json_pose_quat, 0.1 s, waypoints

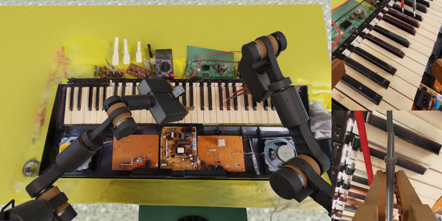R 524 -159 100, 0 -1 -100, -93 -38 0, 6. L 478 59 137, 34 -69 -64, -87 -48 6, 72. Camera 122 111 935, 37 1 -93, 1 -100 -1
{"right": {"position": [0.524, -0.159, 0.100], "rotation": [0.002, 0.830, -0.558, 0.004], "gripper": 0.006}, "left": {"position": [0.478, 0.059, 0.137], "rotation": [0.237, 0.786, -0.449, 0.353], "gripper": 0.072}}

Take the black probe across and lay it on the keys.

{"right": {"position": [0.524, -0.159, 0.099], "rotation": [0.000, 0.831, -0.557, 0.003], "gripper": 0.000}, "left": {"position": [0.464, 0.046, 0.134], "rotation": [0.213, 0.757, -0.550, 0.282]}}
